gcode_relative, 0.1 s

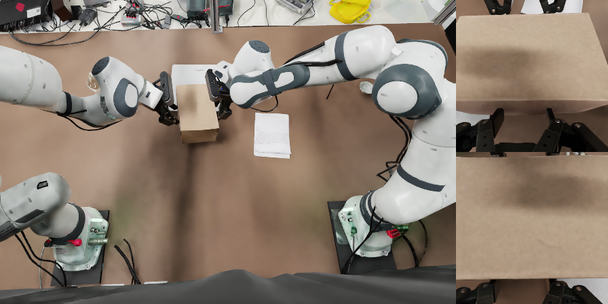R 416 17 111, -9 41 -91, 99 14 -3, 61. L 397 174 129, 4 -46 -89, -99 -13 2, 63. Camera -150 -2 1039, 38 -2 -92, -4 -100 1

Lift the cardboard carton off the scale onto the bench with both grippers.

T1 G91 G1 X-10.9 Y-1.1 Z-7.6 A0.2 B-0.1 C0.1 S60.7
T2 G91 G1 X-10.9 Y-0.9 Z-8.5 A0.0 B0.0 C0.0 S63.6
